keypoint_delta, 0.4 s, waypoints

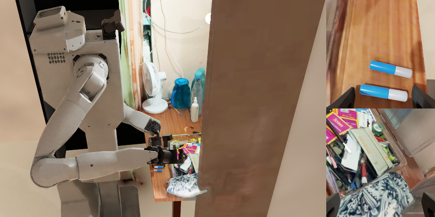R 72 1114 1208, 59 58 56, 81 -43 -41, 88. L -24 1316 1364, 10 72 -69, -99 0 -14, 61. Camera 1330, 0 56 83, 100 0 0

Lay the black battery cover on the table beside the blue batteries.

R500500500496502502504498498 L499498498496500499504500501
